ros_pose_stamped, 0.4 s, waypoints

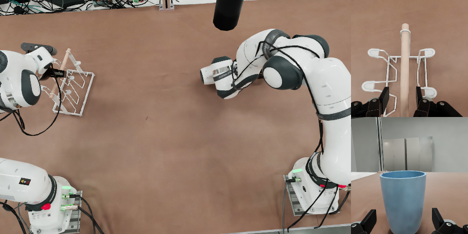R 549 -472 46, 22 -97 -6, -98 -22 0, 88. L 465 487 186, 45 -11 -89, -22 -97 0, 47. Camera -184 28 1153, 39 -2 -92, -7 -100 -1
right_pose: {position: {x: 0.5487, y: -0.4719, z: 0.0463}, orientation: {x: 0.568, y: -0.454, z: 0.537, w: 0.428}}
right_gripper: {position: 0.0885}
left_pose: {position: {x: 0.4647, y: 0.4867, z: 0.1860}, orientation: {x: 0.966, y: -0.108, z: 0.235, w: 0.029}}
left_gripper: {position: 0.0469}

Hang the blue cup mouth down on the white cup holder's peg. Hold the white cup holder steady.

right_pose: {position: {x: 0.5588, y: -0.5108, z: 0.0441}, orientation: {x: 0.576, y: -0.440, z: 0.544, w: 0.423}}
left_pose: {position: {x: 0.4738, y: 0.4852, z: 0.1747}, orientation: {x: 0.964, y: -0.109, z: 0.240, w: 0.028}}
left_gripper: {position: 0.0465}
